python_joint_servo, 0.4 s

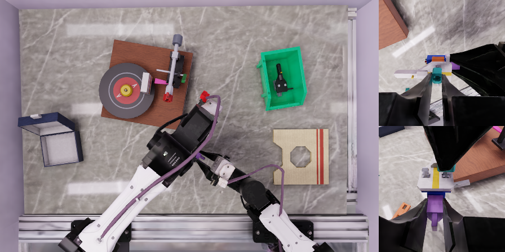R joints 38 96 20 68 -21 -1, 270 -16 100, 51 85 -11, 86 -51 -1, 20. L joints -41 121 118 -74 6 -12, 305 7 151, 11 -23 -97, -51 -85 14, 13. Camera 359 1 856, 0 1 -100, 0 -100 -1
right.servo_j([0.658, 1.670, 0.350, 1.190, -0.363, -0.025])
right.gripper.move(0.020)
left.servo_j([-0.719, 2.117, 2.066, -1.295, 0.099, -0.203])
left.gripper.move(0.013)

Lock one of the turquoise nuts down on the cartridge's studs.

right.gripper.move(0.000)
left.servo_j([-0.721, 2.133, 2.076, -1.299, 0.102, -0.204])
left.gripper.move(0.000)
